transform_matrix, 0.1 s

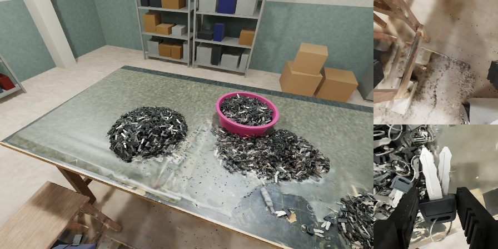R 381 -820 115, -4 -10 -99, -68 -73 10, 28. L 444 434 -234, 51 1 -86, 2 -100 0, 82. Base. Camera 217 0 669, 75 -1 -67, 0 -100 1
right matrix: 0.735 -0.677 -0.038 0.381 -0.677 -0.729 -0.102 -0.820 0.041 0.101 -0.994 0.115; gripper: 0.028
left matrix: 0.859 0.016 0.512 0.444 0.013 -1.000 0.010 0.434 0.512 -0.002 -0.859 -0.234; gripper: 0.082
base: 0.000 0.000 0.000

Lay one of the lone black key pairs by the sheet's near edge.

right matrix: 0.763 -0.645 -0.040 0.445 -0.644 -0.752 -0.144 -0.768 0.062 0.136 -0.989 0.117; gripper: 0.016
left matrix: 0.859 0.018 0.512 0.444 0.014 -1.000 0.011 0.434 0.512 -0.002 -0.859 -0.234
base: 0.000 0.000 0.001
